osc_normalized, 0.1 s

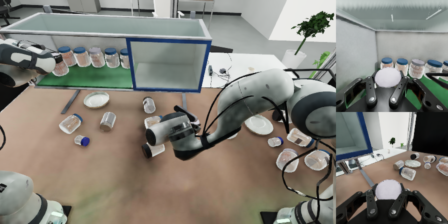R 442 -120 171, 65 -61 -45, -69 -72 -1, 72. L 712 686 387, 98 6 -20, 7 -100 4, 71. Camera -144 34 822, 71 -1 -71, 2 -100 3

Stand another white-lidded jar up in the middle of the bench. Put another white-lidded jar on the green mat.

[0.007, 0.020, -0.027, -0.007, -0.005, 0.015, -0.40, 0.039, 0.027, -0.011, 0.005, 0.022, 0.015, -0.39]
